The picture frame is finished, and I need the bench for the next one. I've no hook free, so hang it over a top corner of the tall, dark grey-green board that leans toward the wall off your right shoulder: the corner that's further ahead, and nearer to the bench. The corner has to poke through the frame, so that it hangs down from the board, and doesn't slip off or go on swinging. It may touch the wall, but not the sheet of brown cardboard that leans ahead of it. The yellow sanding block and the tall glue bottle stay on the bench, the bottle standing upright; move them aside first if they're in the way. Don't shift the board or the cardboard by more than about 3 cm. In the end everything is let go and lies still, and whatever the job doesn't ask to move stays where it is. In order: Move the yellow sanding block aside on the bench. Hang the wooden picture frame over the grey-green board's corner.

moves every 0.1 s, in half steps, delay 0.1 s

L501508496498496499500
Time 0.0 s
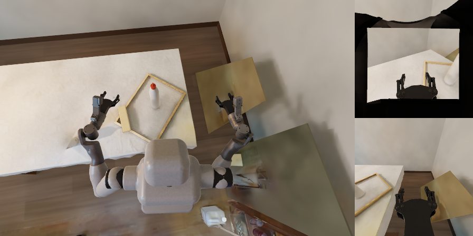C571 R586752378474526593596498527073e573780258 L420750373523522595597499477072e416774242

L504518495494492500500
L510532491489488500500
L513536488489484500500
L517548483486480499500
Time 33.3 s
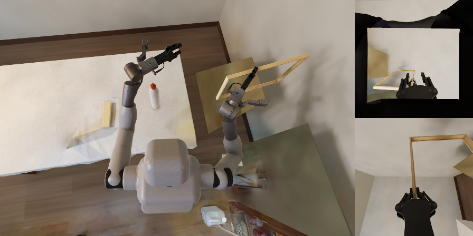C571 R614694388557489582508599508013e600762289 L517687407582500557500400500043e447745318

R557516480501520503490
R570518474499526502490
R542512486499516502490
R542514486500516500490e482512497
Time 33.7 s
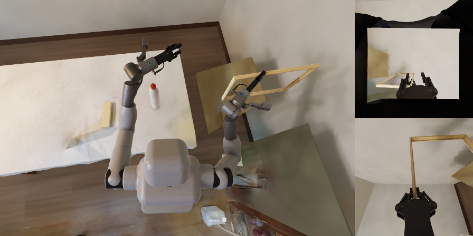C571 R624696385567489573509599507013e597764288 L516687408582500557500400500043e447745318

R558516478500520500490e475516497
R568524475499524502490
R543516484499516502490
R541516484499516502490
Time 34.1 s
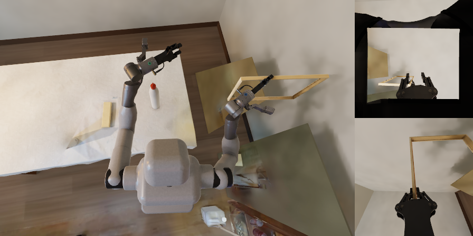C571 R635699380576489563509599506013e594766287 L516687408582500557500400500043e447745318

R554520476501522503490e475512503
R567526472501524503490e470514505
R540520486499514504490
R542516480499516502490
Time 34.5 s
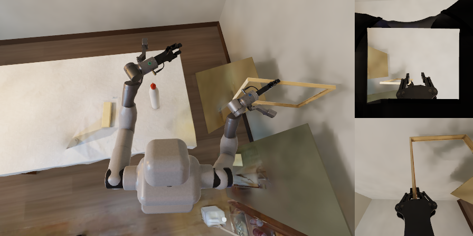C571 R645702376584490552509599506013e591768288 L516687408582500557500400500043e447745318

R553520474501522503490
R564526469499526502490e479506509
R538516485499514502490e477506508
R538520485501514503490
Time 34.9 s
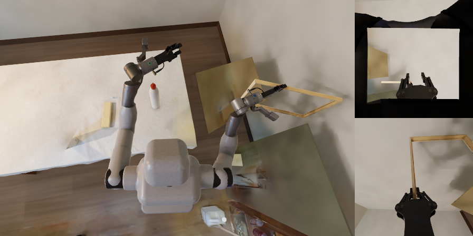C571 R655706371591490540509600504013e589768288 L516687408582500557500400500043e447745318

R551522475501520503490
R562530468499526504490
R538516480499516502490
R537516482501514503490e489498513
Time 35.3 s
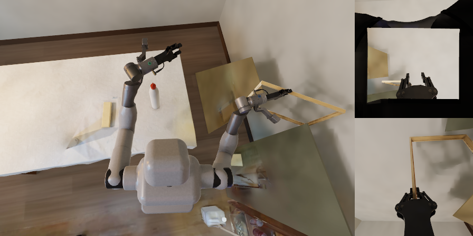C571 R665711366596492527507600503013e588768290 L516687408582500557500400500043e447745318

R551520473502520501490e489496517
R559532469501526503490
R535520482499516502490
R529514486499512502490
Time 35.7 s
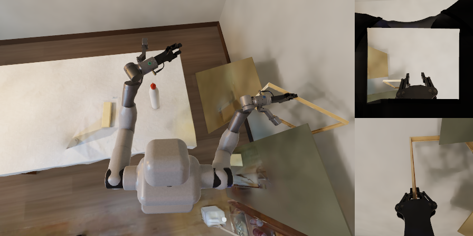C571 R674715361599493514507600503013e587767292 L516687408582500557500400500043e447745318

R533514483501514503490
R535516482501514503490
R527510485500512500490
R520506488500508500490e488496515
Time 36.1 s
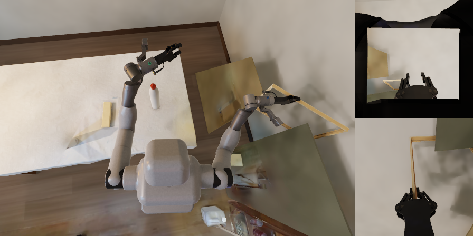C571 R680719358600495505505600503013e587766294 L516687408582500557500400500043e447745318

R514504492500506500490e483496517
R513508494499506502490
R513506494499506502490
R511504494
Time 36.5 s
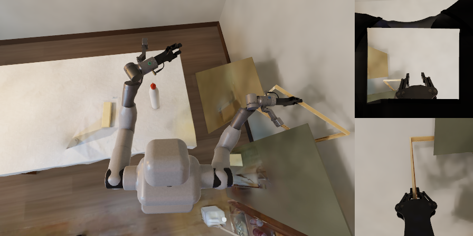C571 R683720356600495501505600502013e585765297 L516687408582500557500400500043e447745318

R511502494500506500490
R512504492500506500490e488496515
R510504495e483496515
R505504498
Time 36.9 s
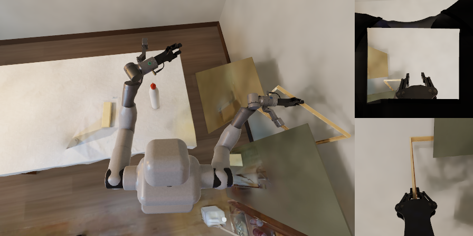C571 R685721355600495498505600502013e585764298 L516687408582500557500400500043e447745318

hold
hold
hold
R502504490
R504510480
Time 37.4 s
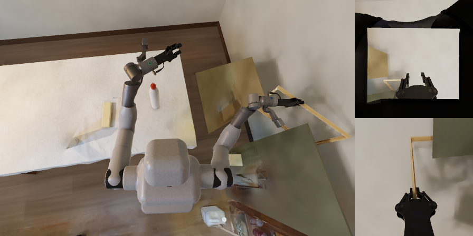C571 R686721354600496497505600502013e584765298 L516687408582500557500400500043e447745318

R506518462
R508522452
R511526438e485528462
R512528436501502498490e481528460
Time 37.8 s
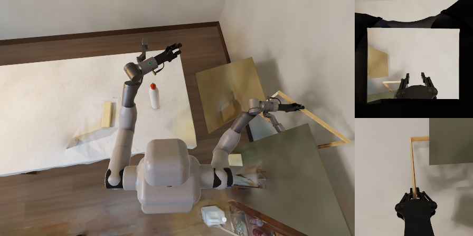C571 R688725347600495498505600502013e583768293 L516687408582500557500400500043e447745318

R509524450
R507518460
R506514464
R507514466
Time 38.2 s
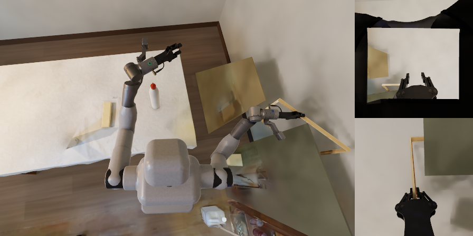C571 R689729338600495497505600503013e581772286 L516687408582500557500400500043e447745318

R504512474
R503506482
R501506486
R501504486
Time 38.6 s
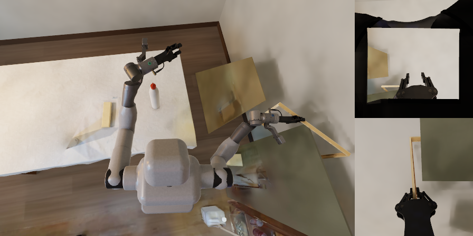C571 R690731333600495497505600503013e581774282 L516687408582500557500400500043e447745318

R501504486
R503504486
R503504486
R501506486
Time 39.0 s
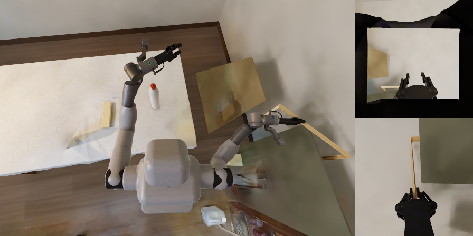C571 R691732331600495497505600503013e581775280 L516687408582500557500400500043e447745318

R500502489
R500500496
hold
hold
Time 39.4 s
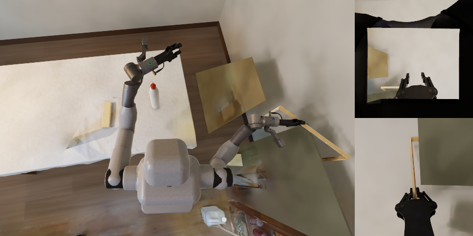C571 R691733330600495497505600503013e580775279 L516687408582500557500400500043e447745318

hold
R502502494
R504504491
R506506490
R506506490
R506506490
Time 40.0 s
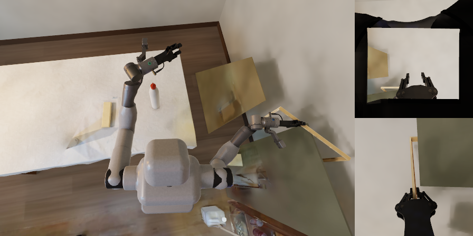C571 R692734328600495497505600503013e580776278 L516687408582500557500400500043e447745318

R504504491
R504504489
R504506489
R504506489
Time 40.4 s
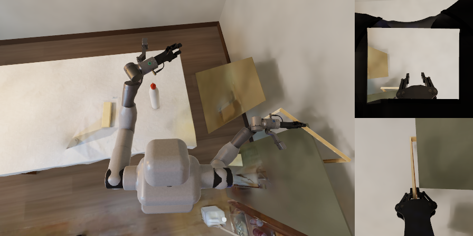C571 R693735326600495497505600503013e580776276 L516687408582500557500400500043e447745318

R506506490
R506506490
R503504493
R501504496
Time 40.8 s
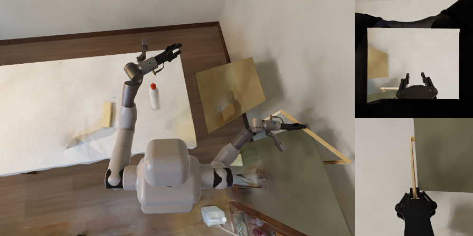C571 R694736325600495497505600503013e580777275 L516687408582500557500400500043e447745318

R501506498
R501508498
R500510500
R500510500
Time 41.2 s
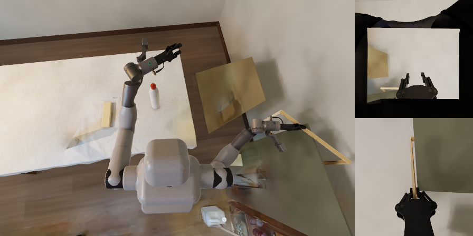C571 R694737324600495497505600503013e580777274 L516687408582500557500400500043e447745318

R500510500
R500510500
R501510498
R501508498
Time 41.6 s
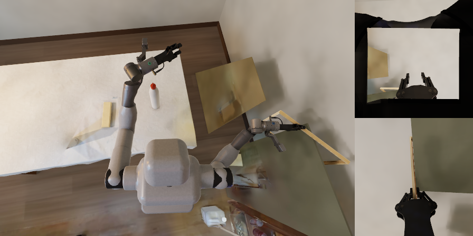C571 R694738324600495497506600503013e580777274 L516687408582500557500400500043e447745318

R501506498
R501506498
R501506498
R501506498
R500506500
R500506500
R500504500
R500500500
hold
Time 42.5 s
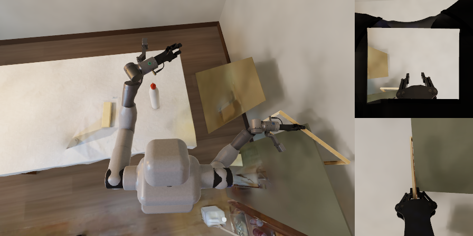C571 R694738324600494497506600503013e580777274 L516687408582500557500400500043e447745318

hold
R499498502
R499496502
R500496504
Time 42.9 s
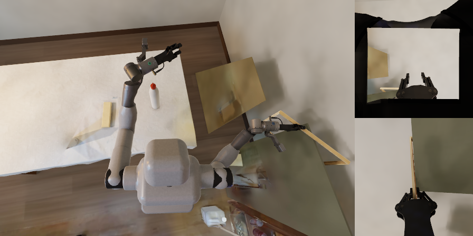C571 R694738324600494497506600503013e580777274 L516687408582500557500400500043e447745318

R500494504
R500494504
R500496504
R499496504
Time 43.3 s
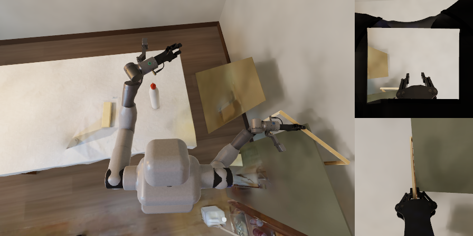C571 R694738324600495496505600503013e580777274 L516687408582500557500400500043e447745318

R499496504
R499496504501500498529
R499496502501500498529
R500496500501500498524
R500496500500500500506
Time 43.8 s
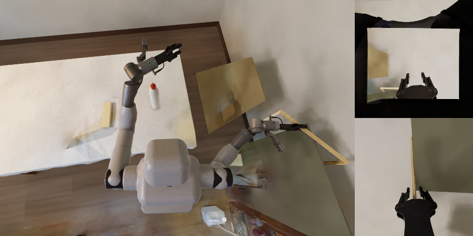C571 R694738325600495497505600503037e580777274 L516687408582500557500400500043e447745318

hold
hold
hold
R487498490
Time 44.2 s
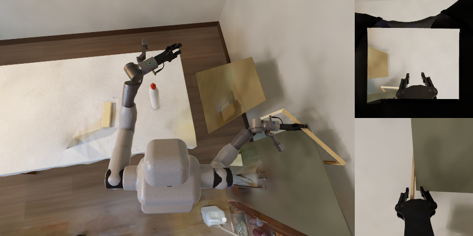C571 R694738325600495497505600503040e580777274 L516687408582500557500400500044e447745318

R472500483
R464506477
R464506477
R467504481
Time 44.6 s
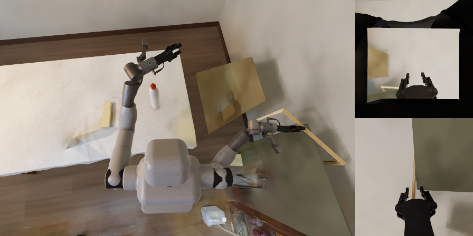C571 R689738321600494496506600503040e577778271 L516687408582500557500400500044e447745318

R472504485
R484504492e501504475
R488504493e506502474
R488502493
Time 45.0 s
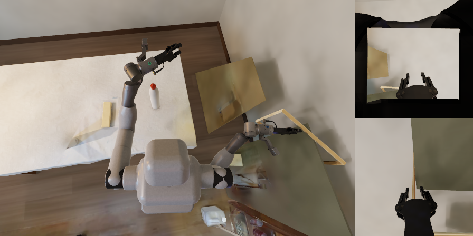C571 R684738319600495496505600503040e574779267 L516687408582500557500400500044e447745318

R486502492
R488504493
R488504493
R488504491e500502478
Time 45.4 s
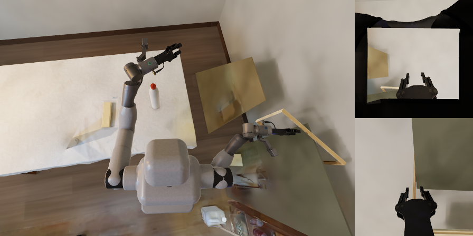C571 R682738317600494497506600503040e573780265 L516687408582500557500400500044e447745318

R488504491e504502478
R493500497
R498502499
hold
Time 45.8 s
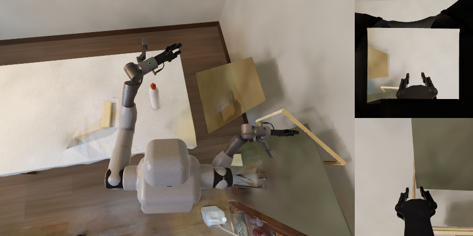C571 R680738316600495497505600503040e574780262 L516687408582500557500400500044e447745318

hold
hold
hold
hold
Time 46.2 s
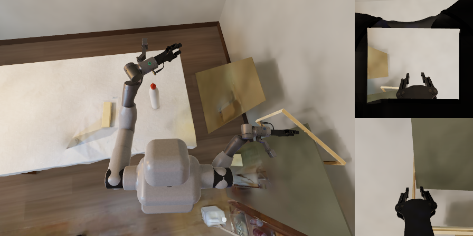C571 R680738316600495497505600503040e574780262 L516687408582500557500400500044e447745318

hold
hold
hold
hold
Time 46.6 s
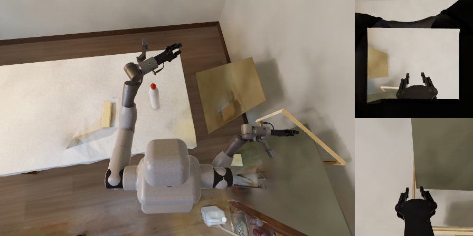C571 R680738316600495497505600503040e574780262 L516687408582500557500400500044e447745318

hold
hold
hold
hold
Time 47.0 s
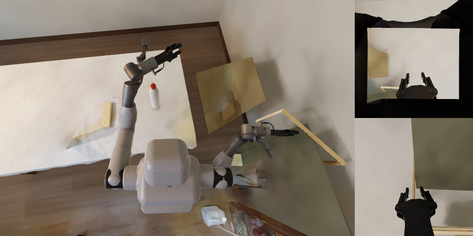C571 R680738316600495497505600503040e574780262 L516687408582500557500400500044e447745318

done
